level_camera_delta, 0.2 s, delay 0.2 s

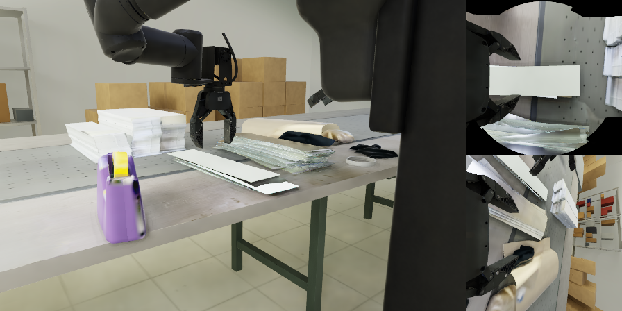R 264 89 1158, -66 57 49, 60 0 80, 108. L -55 189 946, -2 100 3, 76 -1 65, 93. Camera 254, 0 22 98, 100 0 0

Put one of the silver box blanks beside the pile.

L506529508496499497499
